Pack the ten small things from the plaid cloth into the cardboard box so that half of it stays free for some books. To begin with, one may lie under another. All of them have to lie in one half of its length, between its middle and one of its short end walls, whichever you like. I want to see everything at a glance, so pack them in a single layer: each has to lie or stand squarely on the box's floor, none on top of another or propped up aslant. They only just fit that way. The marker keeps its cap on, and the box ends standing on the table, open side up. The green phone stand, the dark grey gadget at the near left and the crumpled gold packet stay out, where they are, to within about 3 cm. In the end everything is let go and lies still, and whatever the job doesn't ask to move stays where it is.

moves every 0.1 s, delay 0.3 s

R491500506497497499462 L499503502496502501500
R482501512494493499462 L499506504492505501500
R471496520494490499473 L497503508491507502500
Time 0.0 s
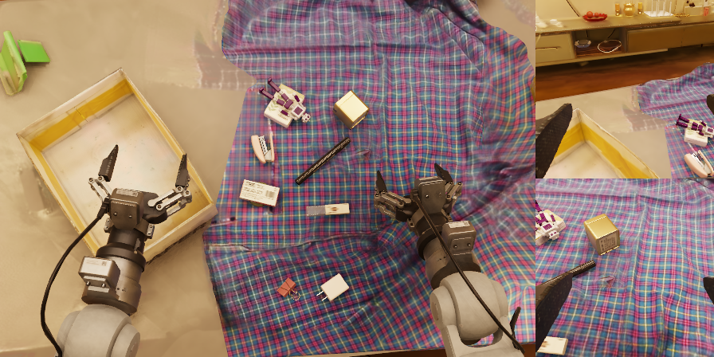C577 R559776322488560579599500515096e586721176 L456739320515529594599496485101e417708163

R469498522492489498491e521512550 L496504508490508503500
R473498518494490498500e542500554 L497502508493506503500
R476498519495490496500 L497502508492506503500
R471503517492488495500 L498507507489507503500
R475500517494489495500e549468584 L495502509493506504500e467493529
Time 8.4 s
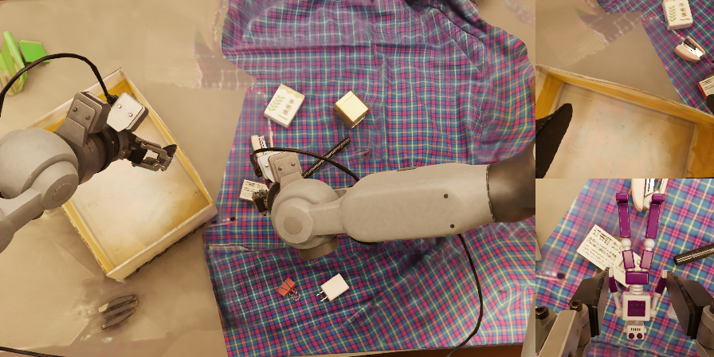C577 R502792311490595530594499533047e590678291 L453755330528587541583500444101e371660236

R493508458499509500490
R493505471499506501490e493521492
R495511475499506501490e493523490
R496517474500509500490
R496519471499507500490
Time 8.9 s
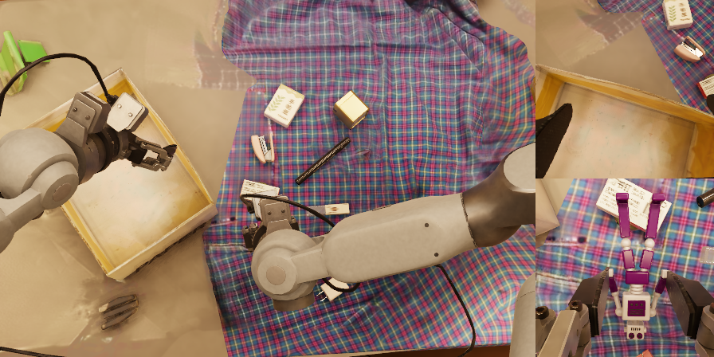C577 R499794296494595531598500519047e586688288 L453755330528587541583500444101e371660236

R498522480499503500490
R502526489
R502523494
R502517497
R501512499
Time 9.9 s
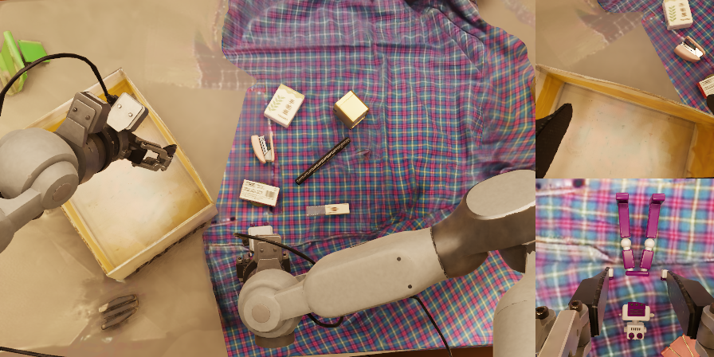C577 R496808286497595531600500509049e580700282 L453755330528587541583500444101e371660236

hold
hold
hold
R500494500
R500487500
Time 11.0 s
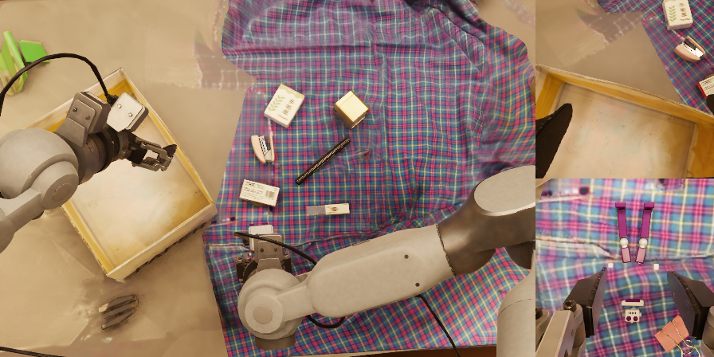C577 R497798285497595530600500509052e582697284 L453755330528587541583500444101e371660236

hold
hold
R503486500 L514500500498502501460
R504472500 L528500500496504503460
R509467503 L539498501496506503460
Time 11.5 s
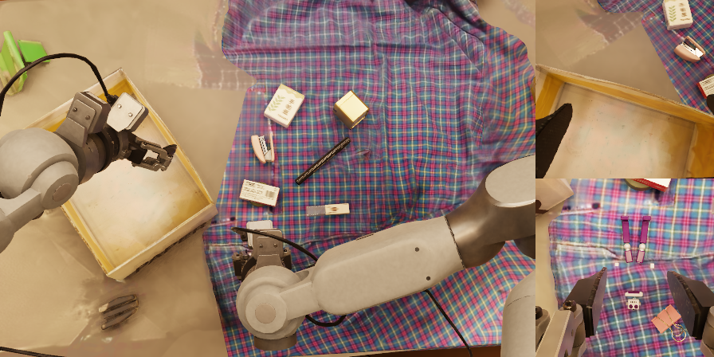C577 R497790285497595530600500509052e585691286 L453756330528587540583500444096e372659241

R518471503e517471509 L538498501495506504460
R525473502e520466509 L535499500495506505472
R515483501 L520499502498504503484
R520493500 L520501501497504503500
R531497500e525478498 L528502500495504504500e524480540
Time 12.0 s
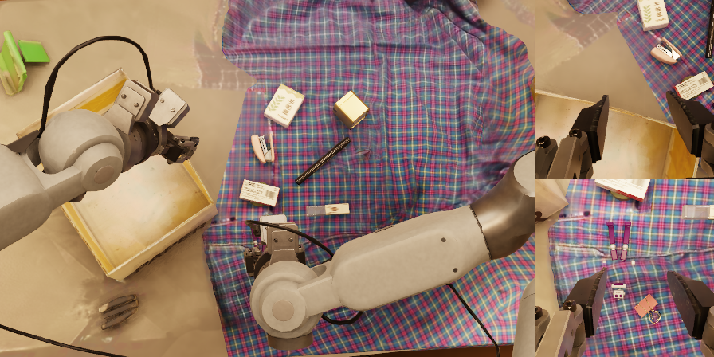C577 R504777286497595531600501508052e591684288 L470755329526591531578499438035e378656255

R538496501e531473495 L536499502496506505500
R524496500 L520499503498504503500
R524499499 L521502501497504503500
R531501500 L528506499496504504500e534482535
R539502500 L536504501496506505500e543479540
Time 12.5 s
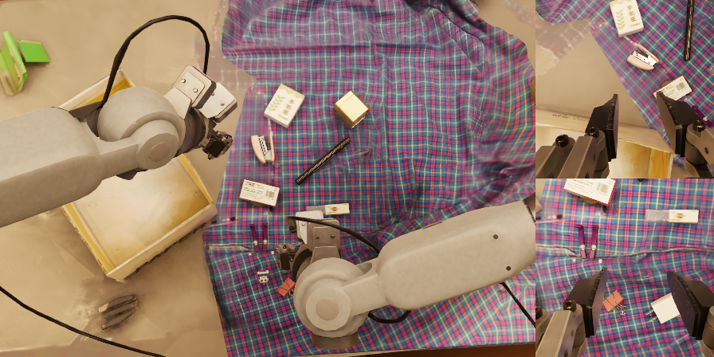C577 R517774286497595531600501508052e603673286 L483755329523594524573500432031e391648273

R525501499e519485491 L519503503498504504500
R524500499e520486489 L519505504498503504500
R531500501 L526511500496504505500e541489527
R539502500 L535512499496506505500e552484531
R525501499 L519507503498504504500
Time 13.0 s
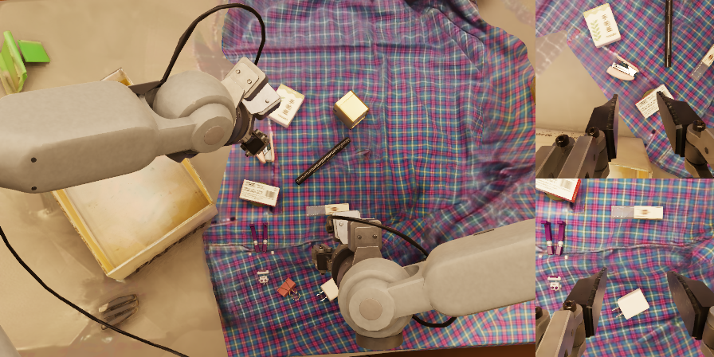C577 R530774287496595531600501509052e616666278 L495758328517597517569500428031e407642286

R525501499 L517511504
R530500500 L522518501e534499514
R539502499 L530523497e542499516
R525501499e521495471 L516514500
R525501499e520496468 L512518501
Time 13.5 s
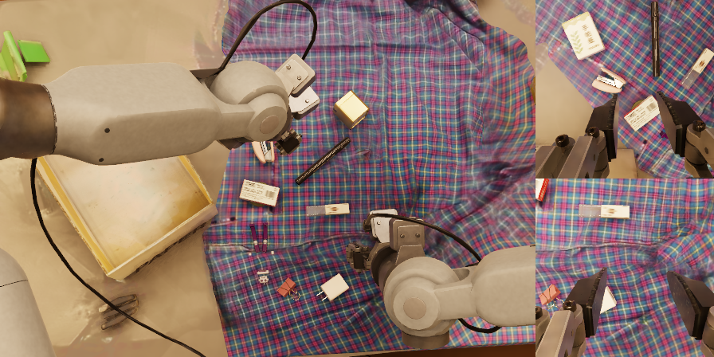C577 R548774287496595531600501509052e630659264 L511765327514598512565500424031e425640295

R529500501 L516527499e525514508
R537500501 L519533497e529518509
R526501500 L511521499
R526502501 L506523499
R531501501 L507530500
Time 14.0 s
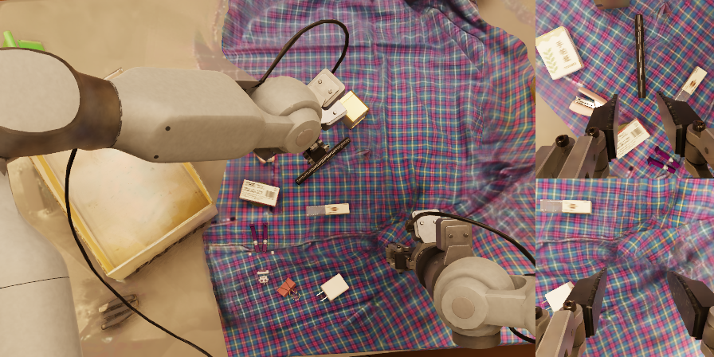C577 R563774287496595531600501509052e640653244 L519776327514598512565500424031e438645299

R540502501 L507538496
R526502501 L505525497
R526502501 L502525498
R532502501 L502531500
R539502501 L499537497e504534496
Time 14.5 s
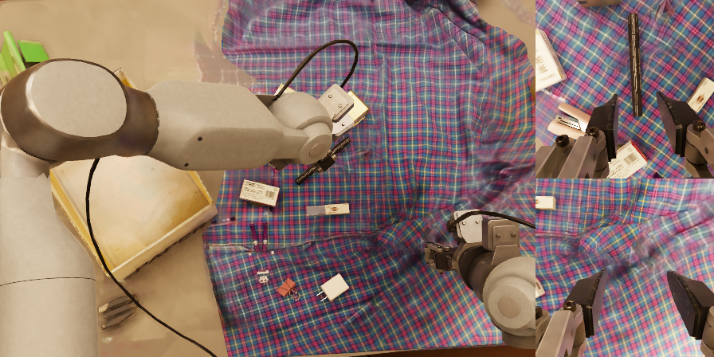C577 R576774287497595531600501509052e645650227 L521788327513598512565500424031e444654300

R527501501 L500526497e500527496
R521500503 L501511497
R519499504 L502502499
R521500504
R516500504 L501500498
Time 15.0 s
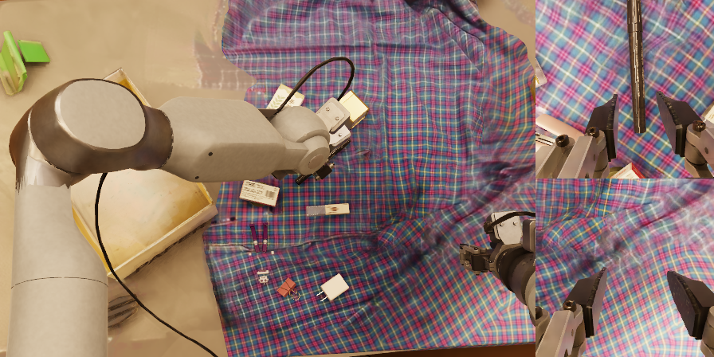C577 R588774286496595530600501510052e646649212 L522800327514598512565501424031e446663299

R513500503e500495496 L501500498
R511500502e500495498 L501501498
R510501500 L501501498
R510501500
R509500501
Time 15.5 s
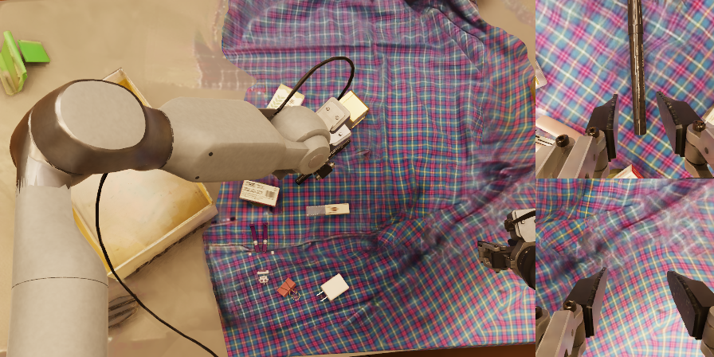C577 R596774287496595531600501509052e646648206 L522800327514598512565500424031e446664299

R509500501
R506500501
R504501501
R502500500
hold
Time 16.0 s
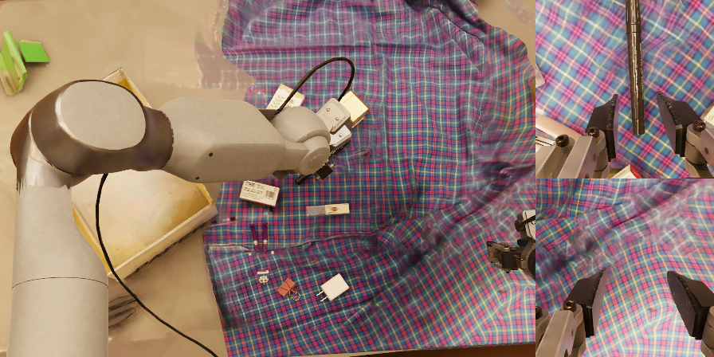C577 R599774287496595531600501509052e646647204 L522800327514598512565500424031e446664299

hold
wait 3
L501508499
L501516499
L500519499
L498518501
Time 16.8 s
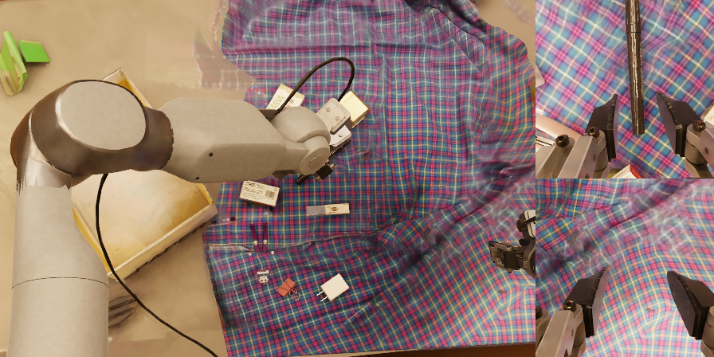C577 R599774287496595531600501509052e646647204 L522802327514598512565500424031e447665299

L498514501
L499511501e498514496
L499505501499500500475e497510497
L499502501499499500475
L498500504501499500485
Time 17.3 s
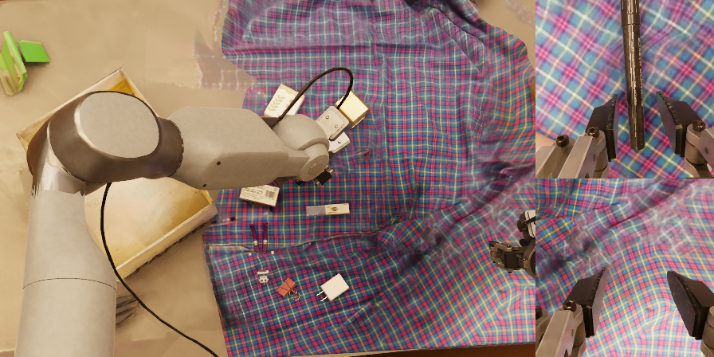C577 R600774287497595531600501509052e646647204 L522809326514598512564500424031e449670298

L499500502500500500494
L499500501500500500494
L499500501500500501494
L499492501
L500484500
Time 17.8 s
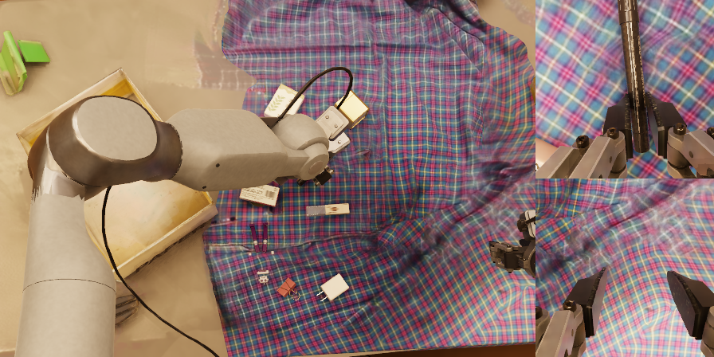C577 R600774287497595531600501509052e646647204 L522809326514598511565499424013e448671298

L501467501
L501455501
L502469502e487483501
L502488501e493496500
L500500497
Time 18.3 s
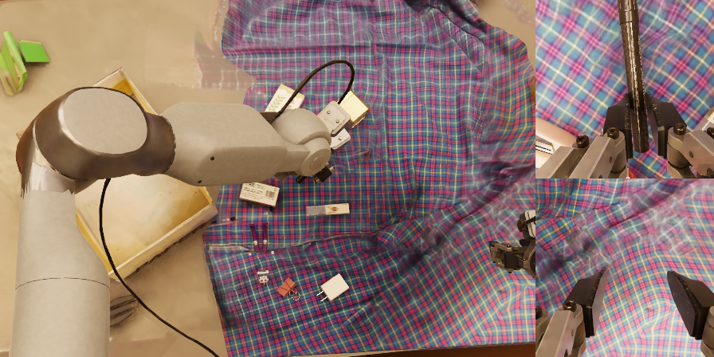C577 R600774287497595531600501509052e646647204 L522799326513599511565500424013e446667298

L501500498
hold
hold
L497487499501495500490
L494474499502491501490
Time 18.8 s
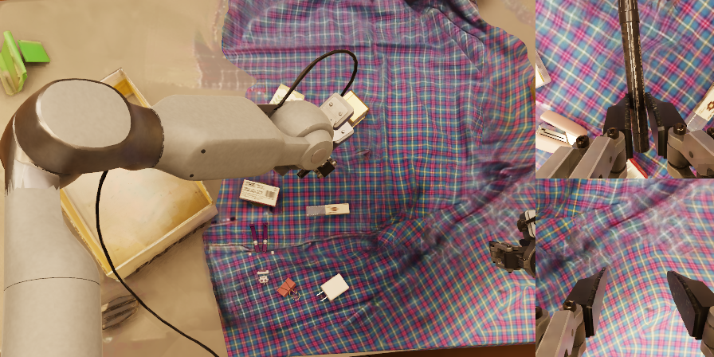C577 R600774287497595531600501509052e646647204 L522795327512599511566500425013e440661299

L482463499502488501490
L470460497503485502490
L464471496503486502490
L470481493501490501490
L468486494501490502490
L481491498501494501490
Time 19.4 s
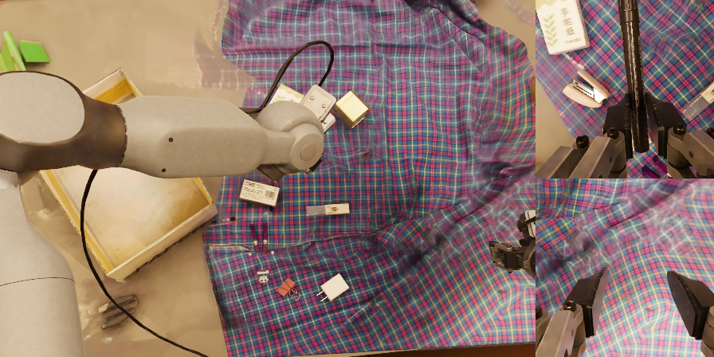C577 R600774287497595531600501509052e646647204 L510781326506598518581506441013e432656297

L480494497501494501490
L470494496501490502490
L463493496501489503490
L479496497501494501490
L479497497501493501490
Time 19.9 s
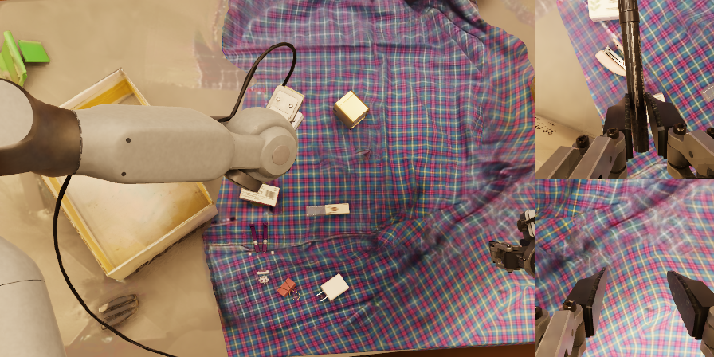C577 R600774287497595531600501509052e646647204 L496777325500598520589509455013e421652294

L469497496501490502490
L462497495500489503490
L478498497500493502490
L478498498501493501490
L470498496501491502490
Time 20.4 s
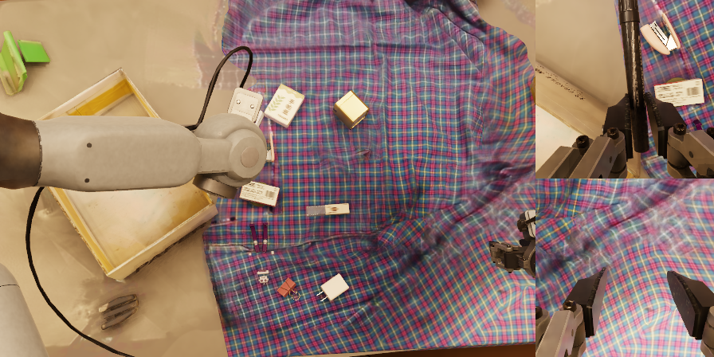C577 R600774287497595531600501509052e646647204 L480775323493598520595513470013e412650290

L462499495500489503490
L478499497500493501490e486505490
L477499498500493502490e485506488
L472500495500491502490
L465501495500488502490
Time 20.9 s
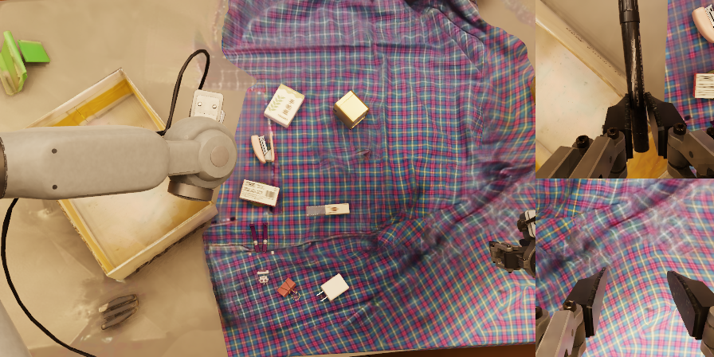C577 R600774287497595531600501509052e646647204 L467774323487597520597516484013e405649285

L478501496500493501490
L477501497500493502490
L470500496500490502490
L462500495500488503490e482505482
L476500499500493502490e488506487
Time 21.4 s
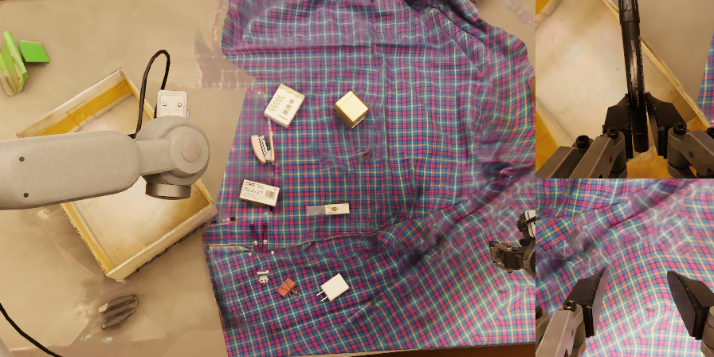C577 R600774287497595531600501509052e646647204 L454775321481597518598519498013e397650279

L479502498500493501490
L470502497500491502490
L461503496500488503490
L476503497500492502490
L476505497499492502490e492506490
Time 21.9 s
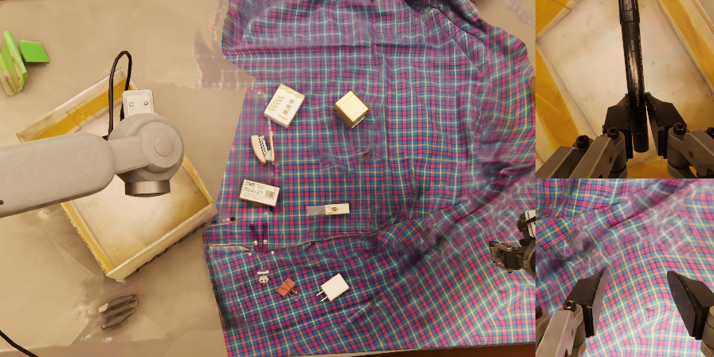C577 R600774287497595531600501509052e646647204 L439775320475596514596523514013e391652274

L470507495499490502490e490508487
L462508495499488502490
L477505497500493501490
L478508499500493502490
L473514497499490502490
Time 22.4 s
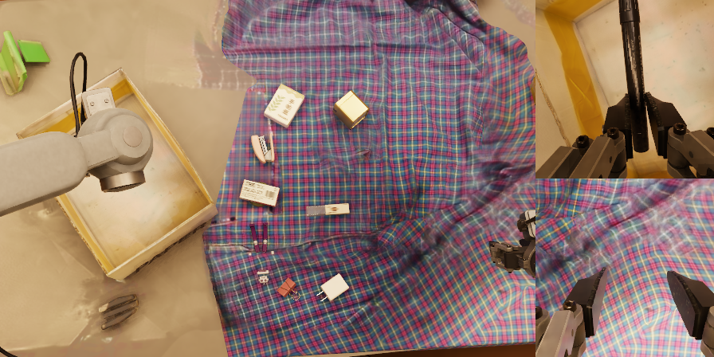C577 R600774287497595531600501509052e646647204 L423777318469595508592527530013e387654269

L465518495498488503490
L477511497499492502490
L485518498500492501490e501516498
L487528499499490502490e505524502
L483534496498488503490
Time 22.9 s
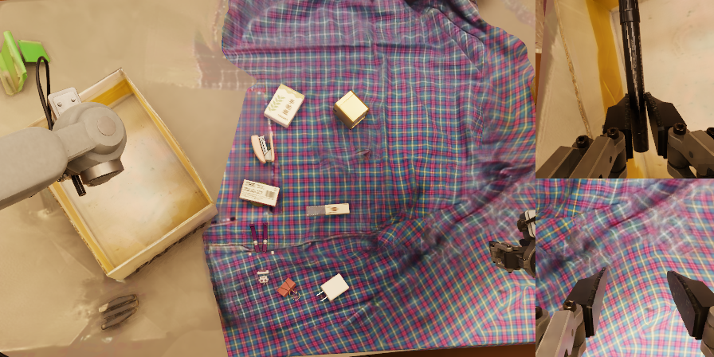C577 R600774287497595531600501509052e646647204 L411783317465594502585531542013e386657267

L487534499499490502490
L488535500499492502490
L493531500499495501490e509526501
L497525501e506524497
L499517500
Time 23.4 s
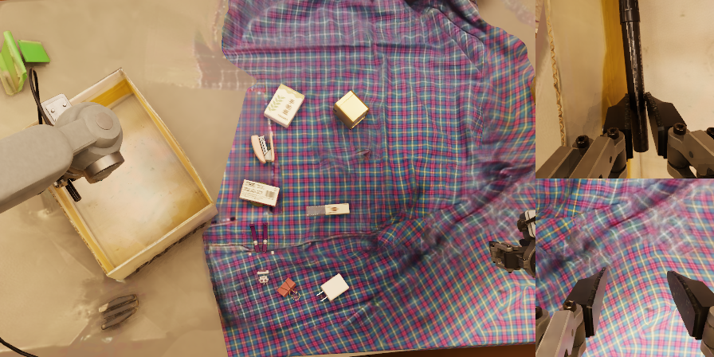C577 R600774287497595531600501509052e646647204 L405798317463593494576534555013e389667268

L501512500
L500508501
L500506501
L499503501501500500514e499506496
L499501501501500500506e499505496
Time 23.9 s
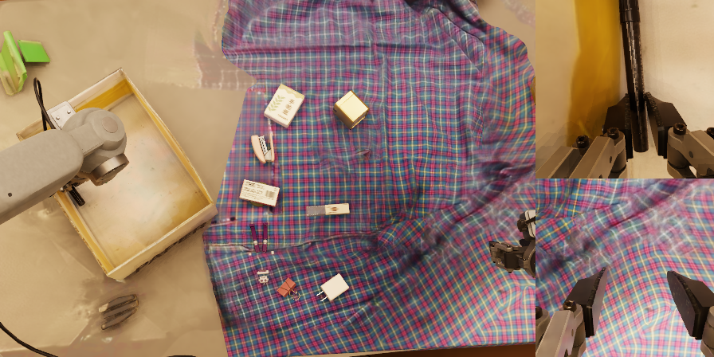C577 R600774287497595531600501509052e646647204 L404807316463593493575534556013e392674269

hold
hold
hold
hold
hold
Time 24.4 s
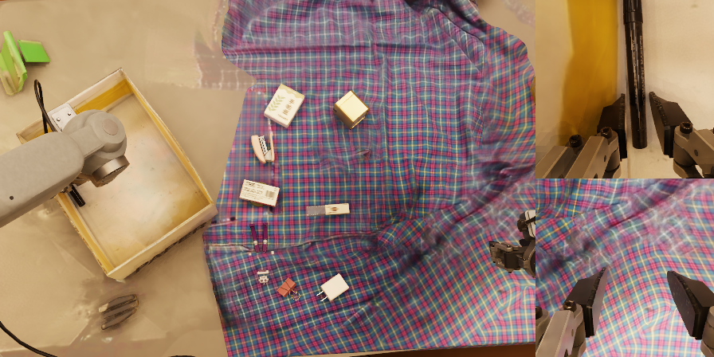C577 R600774287497595531600501509052e646647204 L404807317463593494575534557019e391675268

L500493500
L500485500
L500471502
L501462503
L502453504e484483485
L503448504e484482484
L503445505
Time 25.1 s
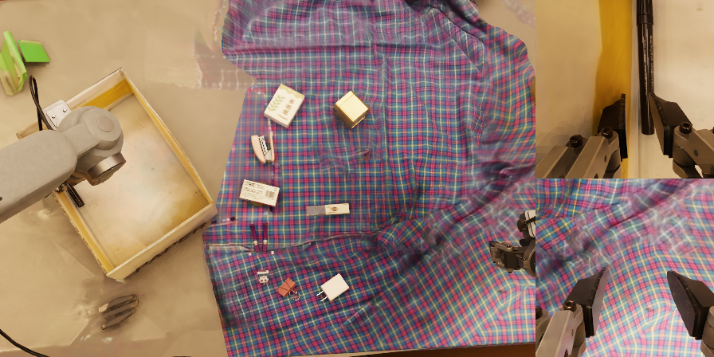C577 R600774287497595531600501509052e646647204 L403798316462592493575535556019e388670265

L504445505
L503467504
L502489504
hold
hold
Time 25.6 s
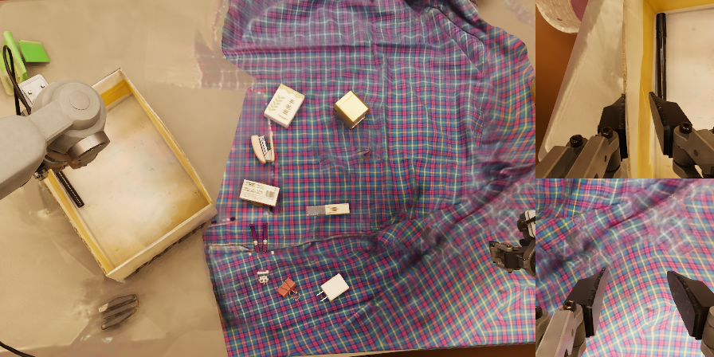C577 R600774287497595531600501509052e646647204 L404774317463593494575534556019e382662260

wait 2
L512496500501504499540
L524492501502508498540
L534493502503510498540
L537496502504510498538
L539497501504511497526
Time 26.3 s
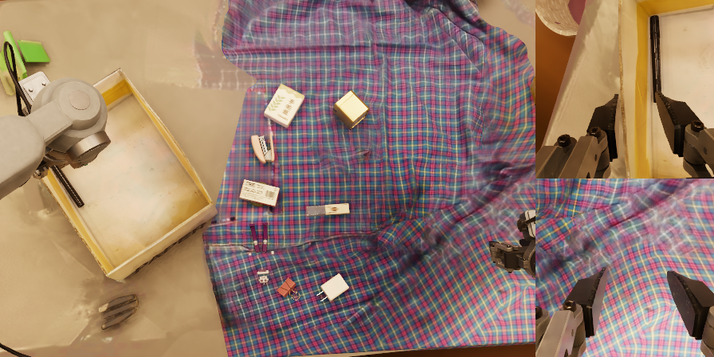C577 R600774287497595531600501509052e646647204 L410772317464593498579532552054e381661260

L539499500503511497513
L539500500503511497500e507496513
L540500500503511497500e508495514
L537498501503511497500
L538499501503511496500
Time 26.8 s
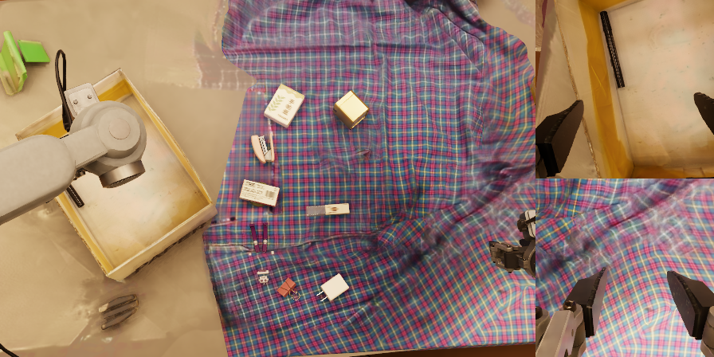C577 R600774287497595531600501509052e646647204 L429771316469595510589525537086e384661263

L538500501503510497500
L539500500503510497500
L539501499502511496500
L538501499502511496500e511499514
L523501499501506498500e509496512
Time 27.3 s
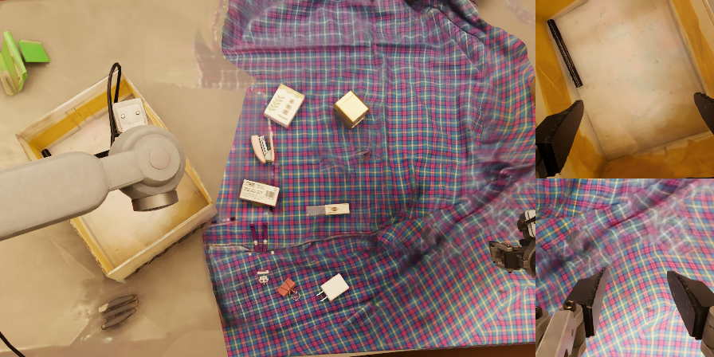C577 R600774287497595531600501509052e646647204 L446770317477595519595519523086e388661268

L523500500502506498500
L531501502503508497500
L539501500502510496500
L538504499501510496500
L537506499502511496500
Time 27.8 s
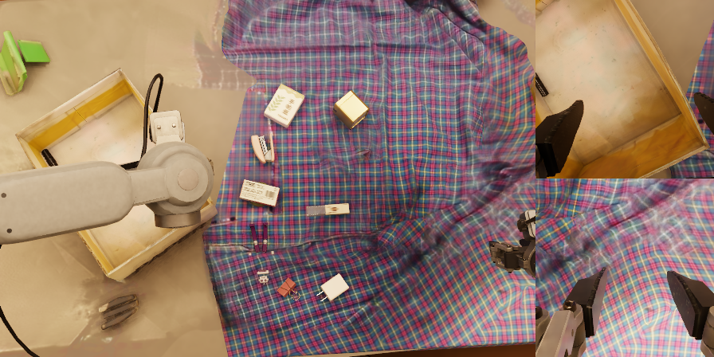C577 R600774287497595531600501509052e646647204 L461771316485596525599513509086e393662274

L537507499502511496500
L536511498501510496500
L534515500501510496500
L532518499501510496500
L526524499500508497500
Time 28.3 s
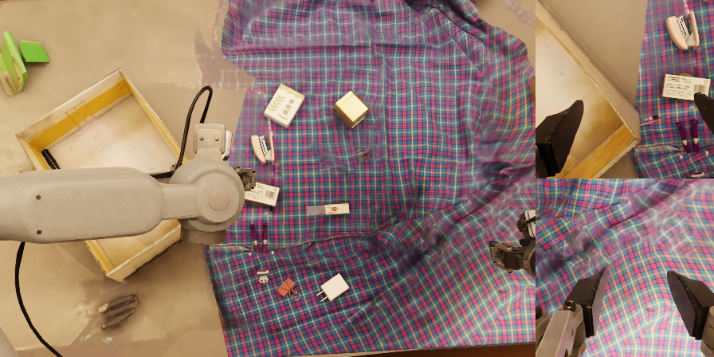C577 R600774287497595531600501509052e646647204 L481773316498595530599505490086e400665279

L522529499500506498500
L517530500500504499500e512524501
L511520499e507519498
L505517499
L503517501
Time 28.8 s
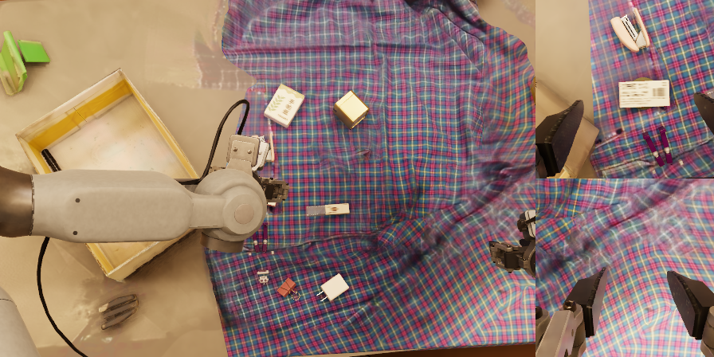C577 R600774287497595531600501509052e646647204 L494785315507595531597501477086e407672283

L501518500
L501515500
L501512501
L501510500
L501509500
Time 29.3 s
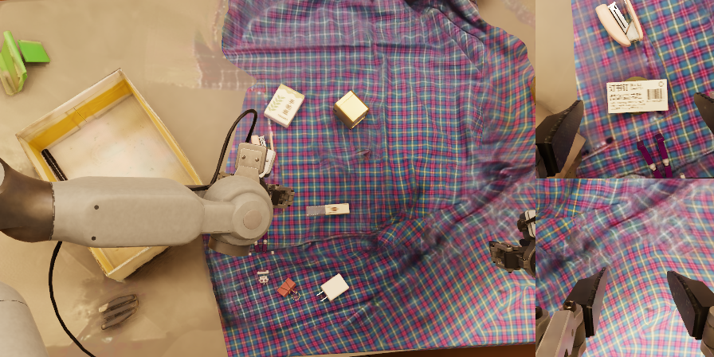C577 R600774287497595531600501509052e646647204 L495792315507595530597500477086e410678282

L502508500
L502508500
L501508500
L501505500e499506496
L501502500e498504496
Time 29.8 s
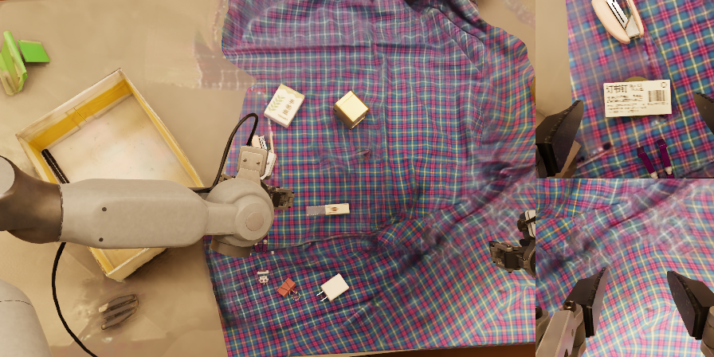C577 R600774287497595531600501509052e646647204 L495796315507595530597500477086e411680282

hold
hold
hold
L499509501500501500500
L499517500
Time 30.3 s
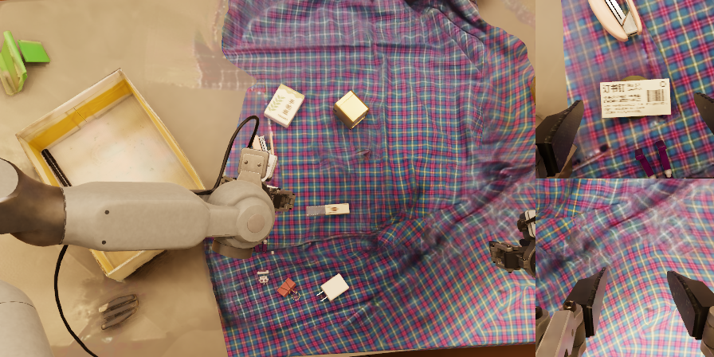C577 R600774287497595531600501509052e646647204 L496798314507595530597500477086e412682282

L499520498
L501519498
L501514499
L500511499
L501505500500500499471e499506496
L501502500500500499471e498504497
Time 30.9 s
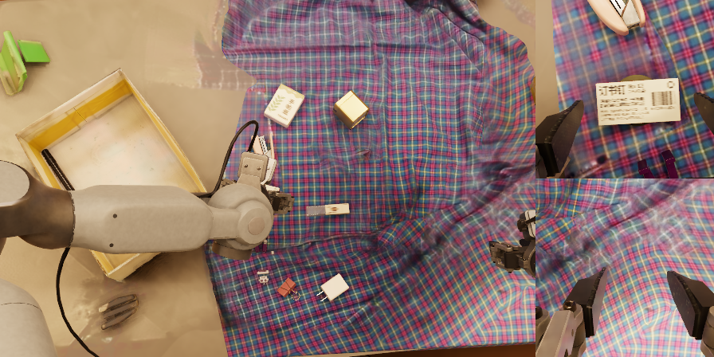C577 R600774287497595531600501509052e646647204 L495806315507595530597500476086e413685281

L501500500500500500480
L500501499500500500492
L500501499500500500494
L500501499500500500494
L500501499500500500494
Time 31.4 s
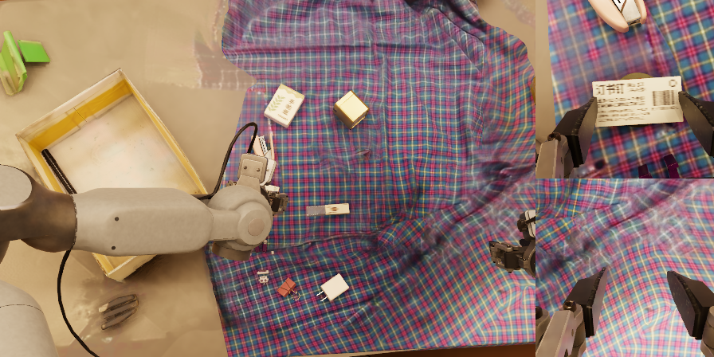C577 R600774287497595531600501509052e646647204 L496807315508595530597500476064e413686280

L500493499500500500504
L500485499
L501467501500500500490
L502453503501500499504
L504467505e489490497
L504487502e496500497
L502498499
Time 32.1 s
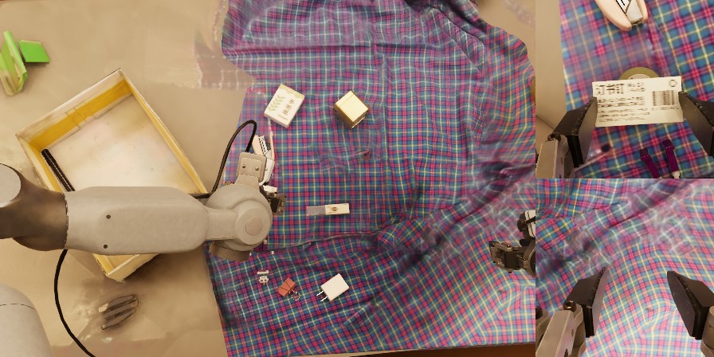C577 R600774287497595531600501509052e646647204 L495795314507595530597500476064e410683280

L501498500
L501498501
L501498501
hold
hold
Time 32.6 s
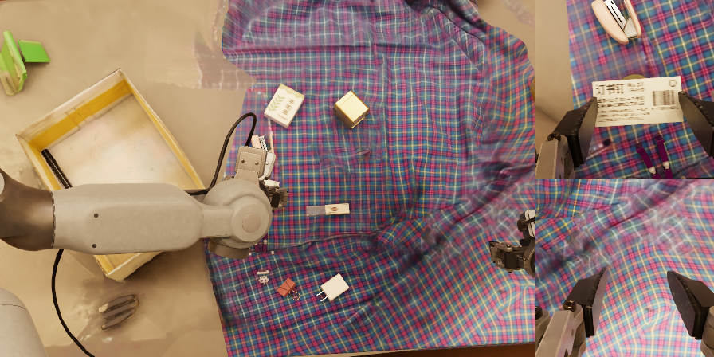C577 R600774287497595531600501509052e646647204 L496793314508595530597500476064e407680279

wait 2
L498485502500497500500
L496471502500493500500
L486459510501489498500
L475455514500487497500
L469465518501488498500e474487482
L472477518501490498500e479493482
L471487513500491498500
L480492509500494499500
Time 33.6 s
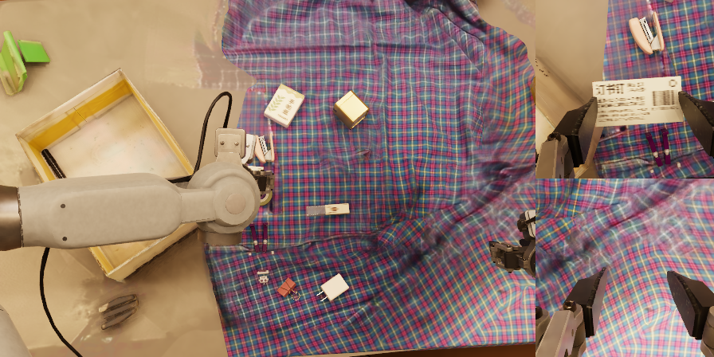C577 R600774287497595531600501509052e646647204 L486776320504595531600498494064e400675276

L479494510500494499500
L473495513500492499500
L465494518501490499500
L477496513501494499500
L476498512500494500500
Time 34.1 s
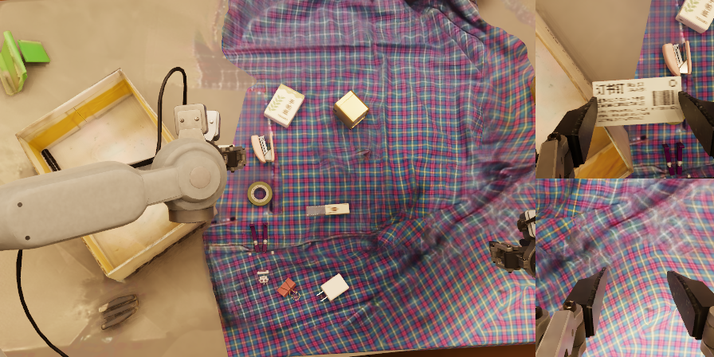C577 R600774287497595531600501509052e646647204 L473772325501595531600496508064e392672270

L472499513500492499500
L465499518501490499500e489502484
L476499512501493499500e493504488
L476501510500493499500
L471502513500492499500
